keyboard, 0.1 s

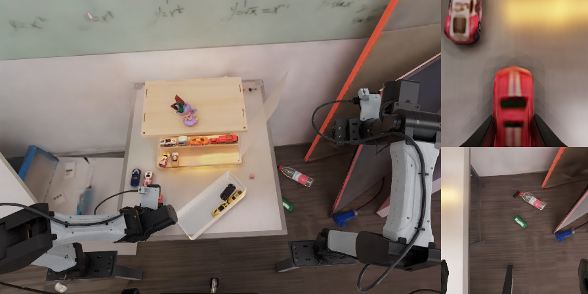R 371 635 387, -2 88 48, 100 0 4, 98. L -220 931 264, -1 79 61, 100 0 1, 27. Camera 956, 1 88 47, 100 -1 0

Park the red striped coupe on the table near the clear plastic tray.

L> f1 w1 x10
